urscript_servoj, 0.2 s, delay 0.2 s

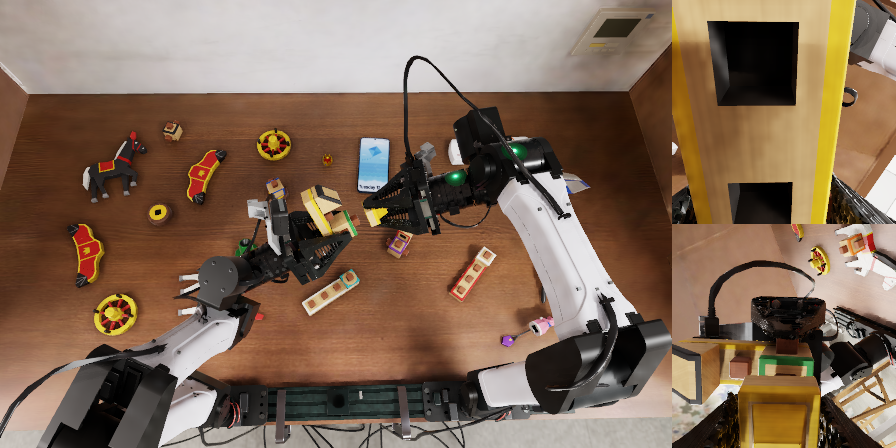R joints 9 91 87 -76 -69 35, 273 -44 301, -9 93 -35, -39 -36 -85, 31. L joints -24 78 19 78 43 -43, 254 11 283, 35 -90 26, -85 -20 48, 53. Camera 14 29 860, 39 -2 -92, -2 -100 1
servoj([0.1602, 1.5921, 1.5174, -1.3202, -1.2063, 0.6180]) # right
rq_move(171) # right
servoj([-0.4216, 1.3544, 0.3401, 1.3666, 0.7528, -0.7557]) # left
rq_move(111) # left

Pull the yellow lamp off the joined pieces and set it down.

servoj([0.1403, 1.5856, 1.5239, -1.2950, -1.1664, 0.6121]) # right
rq_move(255) # right
servoj([-0.4071, 1.3401, 0.3089, 1.3590, 0.7648, -0.7543]) # left
rq_move(222) # left
